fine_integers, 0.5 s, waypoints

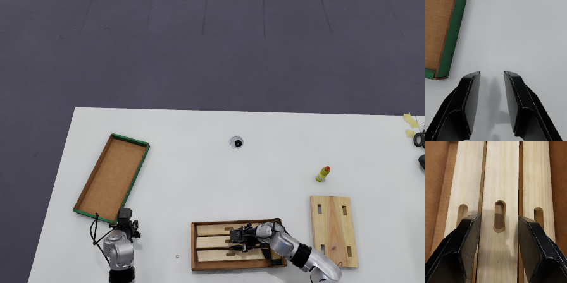R 222 -6 40, -2 65 -76, 100 4 0, 34. L 278 324 68, 54 -3 -84, -5 -100 0, 24. Camera 42 37 1137, 45 2 -89, 1 -100 -2
22204,-625,4012,-17675,-18393,-6630,3395,27764,32409,6789,30009,-790,8866,2402

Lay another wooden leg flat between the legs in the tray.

18805,-844,3612,-17641,-18397,-6472,0,27793,32403,6759,30007,-804,8793,2392
